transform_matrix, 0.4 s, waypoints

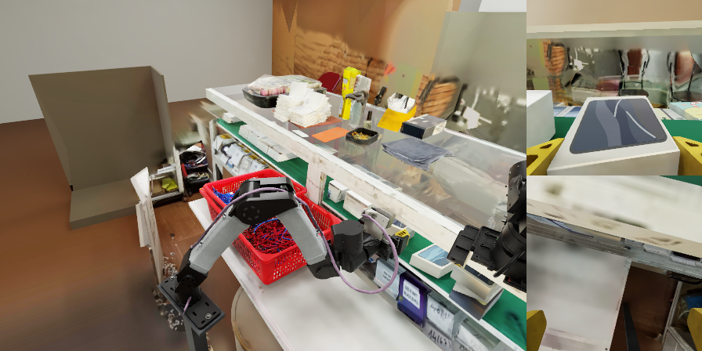R 278 -253 189, 47 2 -88, 2 -100 -1, 94. L 459 -18 61, 98 -17 14, -17 -99 -1, 66. Camera -244 -212 579, 62 61 -49, 70 -72 0
right matrix: 0.882 0.015 0.472 0.278 0.009 -1.000 0.016 -0.253 0.472 -0.010 -0.882 0.189; gripper: 0.094
left matrix: -0.135 -0.166 0.977 0.459 0.017 -0.986 -0.165 -0.018 0.991 -0.006 0.136 0.061; gripper: 0.066

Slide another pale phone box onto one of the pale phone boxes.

right matrix: 0.881 0.015 0.472 0.278 0.009 -1.000 0.016 -0.253 0.472 -0.010 -0.881 0.189
left matrix: -0.180 -0.172 0.968 0.448 0.060 -0.985 -0.164 -0.014 0.982 0.029 0.188 0.098; gripper: 0.025
